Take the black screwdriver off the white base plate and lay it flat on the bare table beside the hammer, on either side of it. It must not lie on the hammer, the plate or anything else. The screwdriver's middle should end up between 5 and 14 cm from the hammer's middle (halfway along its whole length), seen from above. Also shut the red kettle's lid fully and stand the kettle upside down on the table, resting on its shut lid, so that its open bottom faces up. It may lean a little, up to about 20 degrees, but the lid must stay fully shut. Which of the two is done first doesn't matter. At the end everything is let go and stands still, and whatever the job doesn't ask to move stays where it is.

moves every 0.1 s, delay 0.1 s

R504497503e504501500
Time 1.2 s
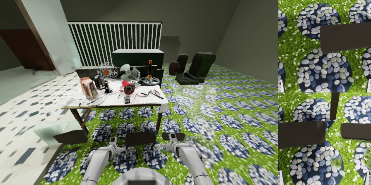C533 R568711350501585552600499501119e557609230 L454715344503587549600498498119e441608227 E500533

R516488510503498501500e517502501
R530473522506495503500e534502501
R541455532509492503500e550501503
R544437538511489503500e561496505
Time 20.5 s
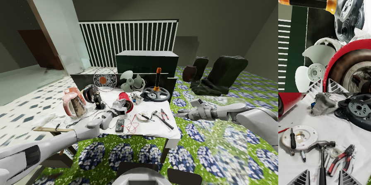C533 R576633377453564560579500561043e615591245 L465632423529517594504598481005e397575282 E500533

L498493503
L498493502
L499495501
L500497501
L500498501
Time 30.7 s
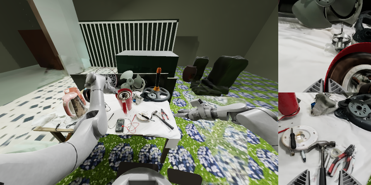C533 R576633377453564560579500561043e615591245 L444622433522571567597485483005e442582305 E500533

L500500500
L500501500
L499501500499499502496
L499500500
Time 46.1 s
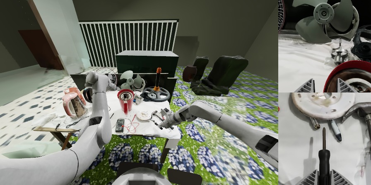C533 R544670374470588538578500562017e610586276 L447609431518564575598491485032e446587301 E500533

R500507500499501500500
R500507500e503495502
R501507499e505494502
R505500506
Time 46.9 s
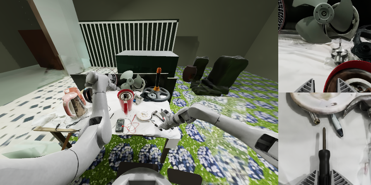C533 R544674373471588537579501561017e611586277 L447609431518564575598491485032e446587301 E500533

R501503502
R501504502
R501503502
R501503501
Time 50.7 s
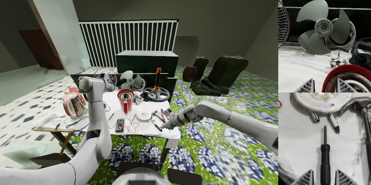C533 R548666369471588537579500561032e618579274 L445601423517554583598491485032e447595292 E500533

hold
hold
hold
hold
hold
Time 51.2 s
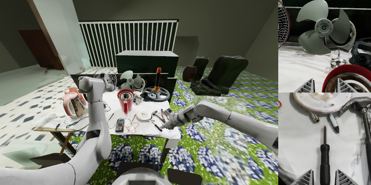C533 R548666369471588537579500561032e618579274 L445601423517554583598491485032e447595292 E500533

hold
hold
hold
hold
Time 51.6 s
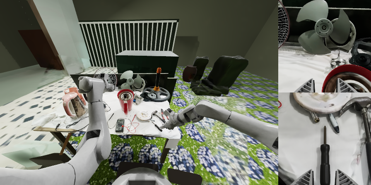C533 R548666369471588537579500561032e618579274 L445601423517554583598491485032e447595292 E500533

hold
hold
hold
hold
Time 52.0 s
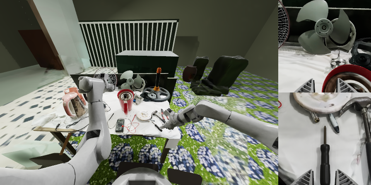C533 R548666369471588537579500561032e618579274 L446601423517554583598491485032e447595292 E500533

hold
hold
hold
hold
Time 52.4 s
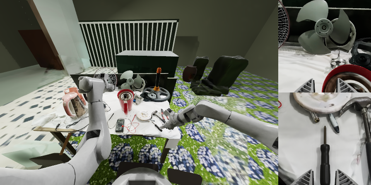C533 R548666369471588537579500561032e618579274 L446601423517554583598491485032e447595292 E500533

done
